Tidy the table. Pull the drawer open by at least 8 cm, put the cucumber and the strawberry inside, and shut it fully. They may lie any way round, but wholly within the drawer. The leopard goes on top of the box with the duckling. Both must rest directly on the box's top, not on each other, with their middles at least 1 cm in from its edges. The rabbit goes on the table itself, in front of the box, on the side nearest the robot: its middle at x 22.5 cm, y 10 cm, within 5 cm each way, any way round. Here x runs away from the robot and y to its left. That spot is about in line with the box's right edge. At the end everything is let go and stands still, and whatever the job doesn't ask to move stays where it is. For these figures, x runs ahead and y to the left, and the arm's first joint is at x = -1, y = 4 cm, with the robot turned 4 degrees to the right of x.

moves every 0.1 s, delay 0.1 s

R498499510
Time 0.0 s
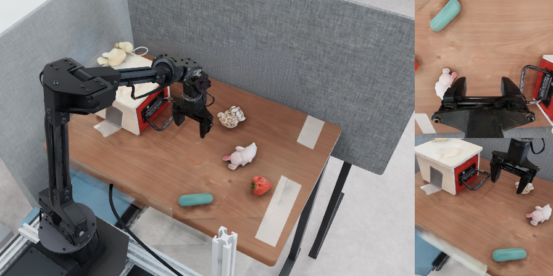C550 R496684416499600503415497553053

R497498518
R491507531498499499500
R484516541497498500500
R478530538497497500500
R477540529497497500500
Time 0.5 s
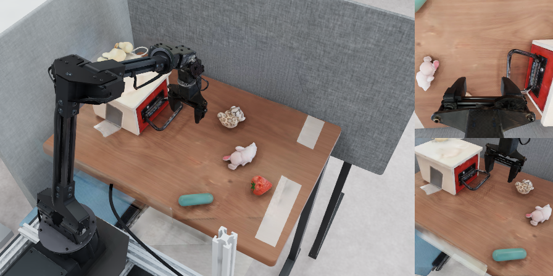C550 R490688430498600502416497554053

R483537518498498499500
R489530510
R494521506
R496516504
R498510502499499499460
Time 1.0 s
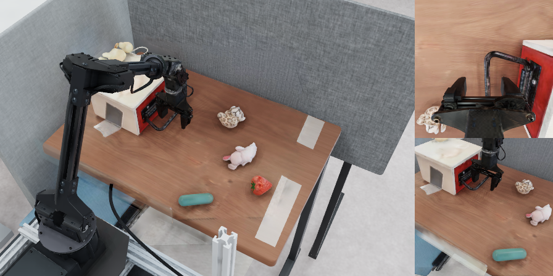C550 R484701436498600500415498553053

R500505500500499499460
R502502500500500499461
R503501501500500499480
R503500500501501499492
R502501499500501499492
